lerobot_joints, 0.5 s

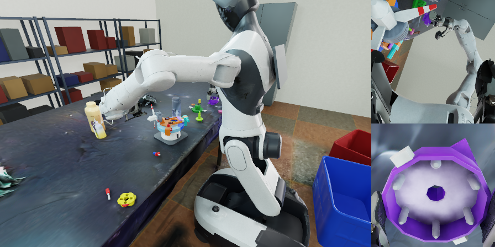R joints 26 -42 -84 -62 -105 -12 -55, 348 -512 67, -19 18 -97, 65 76 2, 101. L joints -22 -26 52 -75 -98 -13 -67, 446 290 275, 23 -91 -35, 40 -24 89, 88. Camera -279 985 684, 46 -75 -47, -85 -53 0
{"right_j1.pos": 25.6, "right_j2.pos": -42.2, "right_j3.pos": -84.5, "right_j4.pos": -61.8, "right_j5.pos": -104.9, "right_j6.pos": -11.7, "right_j7.pos": -54.6, "right_grip.pos": 84, "left_j1.pos": -22.0, "left_j2.pos": -25.8, "left_j3.pos": 52.3, "left_j4.pos": -74.7, "left_j5.pos": -97.9, "left_j6.pos": -13.2, "left_j7.pos": -67.1, "left_grip.pos": 73}

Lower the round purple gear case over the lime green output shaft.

{"right_j1.pos": 46.0, "right_j2.pos": -37.0, "right_j3.pos": -87.4, "right_j4.pos": -83.3, "right_j5.pos": -108.2, "right_j6.pos": -14.2, "right_j7.pos": -46.3, "right_grip.pos": 50, "left_j1.pos": -13.3, "left_j2.pos": -27.5, "left_j3.pos": 42.7, "left_j4.pos": -78.3, "left_j5.pos": -102.1, "left_j6.pos": -21.3, "left_j7.pos": -67.5, "left_grip.pos": 73}
